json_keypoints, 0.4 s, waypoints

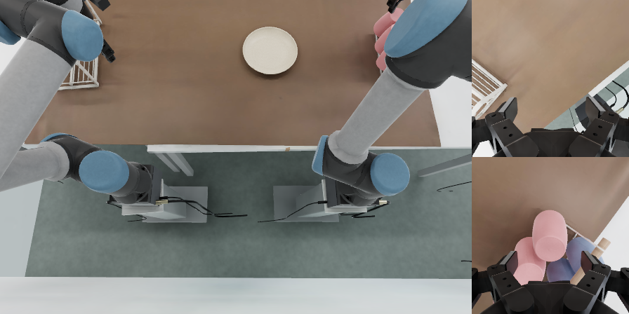R 617 -546 208, 6 -19 -98, 56 -81 19, 80. L 330 413 323, 2 0 -100, -66 -75 -1, 85. Camera -156 25 973, 26 1 -97, 1 -100 0
{"right": {"points": [609.2, -523.4, 325.5, 588.9, -505.7, 198.4, 644.4, -586.3, 217.4]}, "left": {"points": [328.3, 413.9, 443.2, 295.7, 374.1, 322.7, 365.2, 452.7, 323.7]}}

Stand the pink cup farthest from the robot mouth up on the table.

{"right": {"points": [612.6, -524.7, 322.8, 591.0, -507.1, 195.8, 648.3, -586.8, 214.4]}, "left": {"points": [328.3, 413.9, 443.0, 295.6, 374.1, 322.6, 365.1, 452.7, 323.5]}}
